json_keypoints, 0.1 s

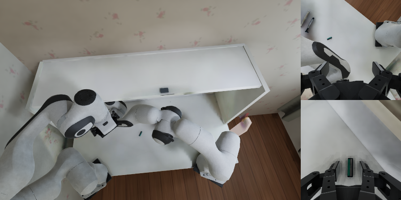R 488 350 23, 27 37 -89, 80 -60 -1, 38. L 176 205 433, 0 1 -100, -58 81 1, 85. Camera -116 -1 1247, 47 -2 -88, -9 -100 -2
{"right": {"points": [456.1, 305.5, 129.3, 464.8, 367.4, 22.8, 511.6, 332.3, 22.3]}, "left": {"points": [175.3, 203.5, 553.4, 145.1, 247.2, 433.6, 206.4, 162.0, 433.1]}}

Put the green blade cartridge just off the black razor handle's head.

{"right": {"points": [457.1, 307.9, 124.9, 468.3, 369.4, 18.4, 514.2, 333.2, 18.3]}, "left": {"points": [175.2, 203.5, 553.6, 145.1, 247.3, 433.9, 206.4, 162.1, 433.3]}}
